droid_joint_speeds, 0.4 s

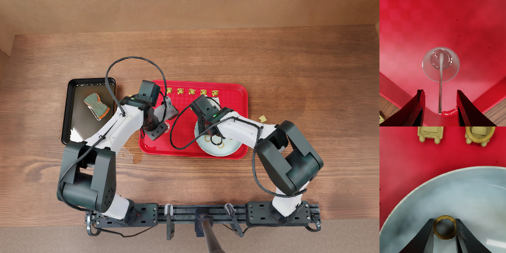R joints 39 110 61 -26 11 33, 315 -41 24, 32 0 -95, 6 -100 2, 23. L joints -16 98 58 -44 4 34, 291 152 62, 7 -11 -99, -77 -64 2, 34. Camera 15 30 928, 31 1 -95, -2 -100 -1

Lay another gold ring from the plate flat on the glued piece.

[0.00, -0.15, -0.02, 0.01, 0.01, 0.00, 0.87, 0.00, -0.14, -0.01, -0.01, 0.00, -0.01, 0.63]
